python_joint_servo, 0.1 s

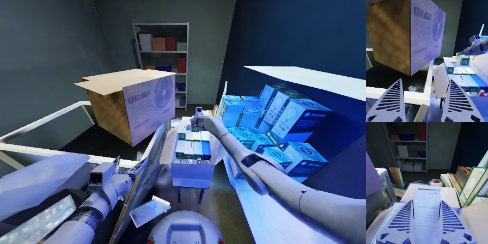R joints -16 -8 -31 -77 43 -41 -37, 806 -83 195, 85 1 -53, 0 -100 0, 71. L joints 128 -3 -8 -164 -4 16 -6, 350 259 286, 94 0 -35, -1 -100 -2, 119. Base. Camera 51 25 716, 81 0 -58, 0 -100 0
right.servo_j([-0.271, -0.144, -0.534, -1.348, 0.753, -0.715, -0.648])
right.gripper.move(0.071)
left.servo_j([2.233, -0.052, -0.145, -2.866, -0.077, 0.285, -0.099])
left.gripper.move(0.119)
base.move(0.000, 0.000, 0.000)

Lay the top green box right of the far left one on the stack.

right.servo_j([-0.300, -0.190, -0.521, -1.472, 0.777, -0.769, -0.647])
right.gripper.move(0.068)
